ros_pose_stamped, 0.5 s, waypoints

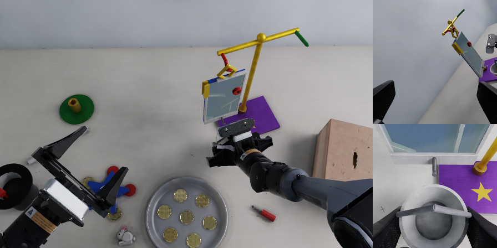R 372 -97 67, 67 26 -70, 36 -93 0, 70. L 235 161 303, 82 -57 -3, -44 -61 -66, 99. Camera 2 -2 862, 47 2 -88, 2 -100 -1
right_pose: {position: {x: 0.3716, y: -0.0967, z: 0.0673}, orientation: {x: -0.907, y: -0.169, z: -0.380, w: 0.070}}
right_gripper: {position: 0.0703}
left_pose: {position: {x: 0.2355, y: 0.1609, z: 0.3030}, orientation: {x: -0.566, y: 0.440, z: -0.696, w: 0.039}}
left_gripper: {position: 0.0995}

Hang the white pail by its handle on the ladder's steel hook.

right_pose: {position: {x: 0.3704, y: -0.0965, z: 0.0643}, orientation: {x: -0.908, y: -0.173, z: -0.375, w: 0.069}}
right_gripper: {position: 0.0536}
left_pose: {position: {x: 0.2355, y: 0.1609, z: 0.3028}, orientation: {x: -0.566, y: 0.440, z: -0.696, w: 0.038}}
left_gripper: {position: 0.0998}
